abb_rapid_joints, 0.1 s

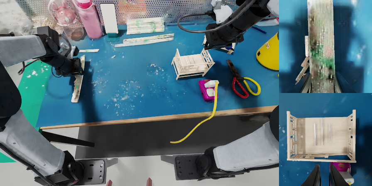R joints -7 101 97 -67 -4 -12, 394 -264 189, 32 4 -95, 11 -99 0, 13. L joints 11 116 77 -38 10 8, 415 278 16, 25 -13 -96, 1 -99 14, 28. Camera 51 4 543, 42 -2 -91, -4 -100 0
T_ROB_R: MoveAbsJ [-6.9,101.3,96.9,-67.4,-4.3,-12.3], vmax, fine, tool0;
T_ROB_R: g_MoveTo 13.2;
T_ROB_L: MoveAbsJ [10.6,115.6,77.0,-38.4,10.1,7.6], vmax, fine, tool0;
T_ROB_L: g_MoveTo 28.0;

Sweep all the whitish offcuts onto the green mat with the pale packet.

T_ROB_R: g_MoveTo 12.2;
T_ROB_L: MoveAbsJ [16.3,116.9,80.4,-41.7,10.6,16.1], vmax, fine, tool0;
T_ROB_L: g_MoveTo 0.0;
